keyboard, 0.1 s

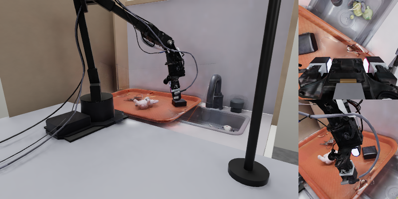R 87 172 643, 16 99 -3, -2 -3 -100, 56. Camera 257, 0 29 96, 100 1 0

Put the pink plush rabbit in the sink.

> a12 f2 w7 q2 l1
